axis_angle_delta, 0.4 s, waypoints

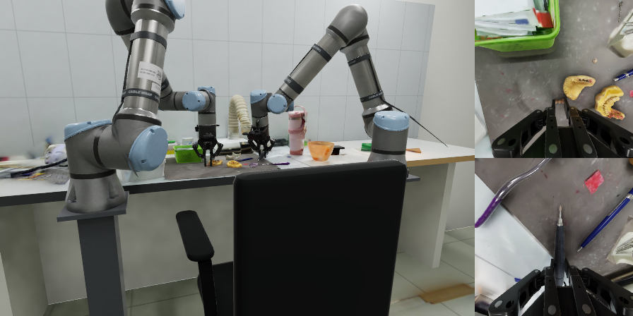R 456 -185 18, 28 -20 -94, 58 82 0, 25. L 361 109 18, 0 0 -100, -6 -100 0, 22. Camera -856 351 316, 93 -29 -22, -29 -96 0

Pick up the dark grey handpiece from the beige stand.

right position: -0.6 -2.8 3.6; rotation: 0.14 0.08 -0.99 18.1; gripper: 0.0
left position: 2.0 -4.2 4.3; rotation: -0.39 -0.53 -0.75 18.0; gripper: 0.0
